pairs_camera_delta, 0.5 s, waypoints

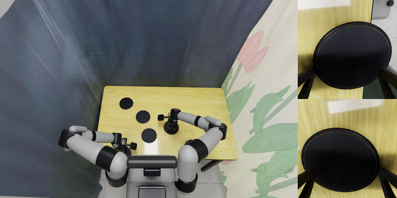R 173 196 1313, 0 59 80, 12 -80 59, 90. L -189 367 1217, 0 65 76, -6 76 -65, 90. Camera 1249, -1 -51 -86

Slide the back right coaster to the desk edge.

R: position x=-12 y=+113 z=-65 rotation rx=-0.2 ry=+0.1 rz=+0.1 grip=-1 | L: position x=+0 y=+0 z=+0 grip=-1
